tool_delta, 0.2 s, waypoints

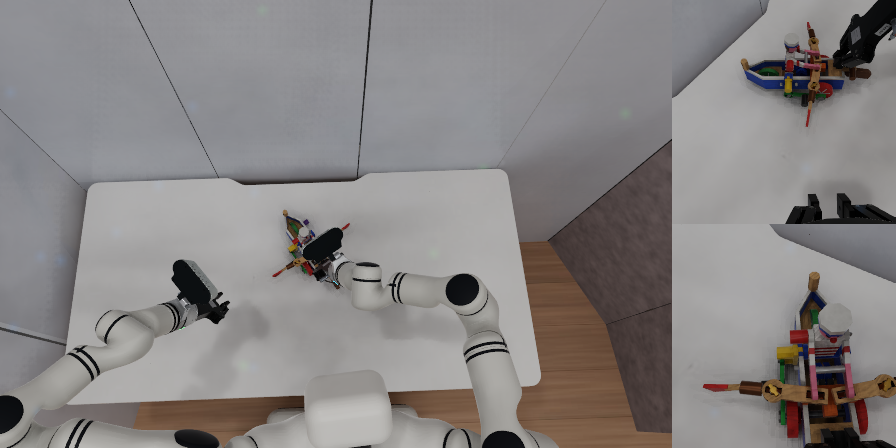R -30 1275 356, -26 89 36, 81 -1 59, 14. L -261 1163 240, 28 89 35, 65 9 -76, 21. Camera 1350, 0 94 34, 100 0 0

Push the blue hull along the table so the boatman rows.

R518497509500499500496 L500500500500500500501
